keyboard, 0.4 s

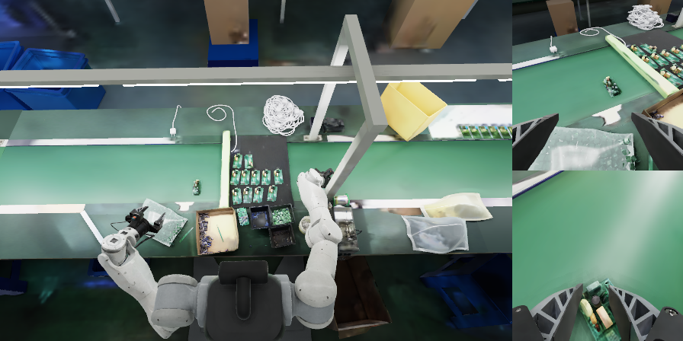R 387 1322 598, 61 71 36, 51 0 -86, 28. L -455 1130 359, 26 59 77, 93 6 -36, 80. Camera 1336, -1 89 45, 100 1 0

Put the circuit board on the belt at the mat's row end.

R> a1 x15
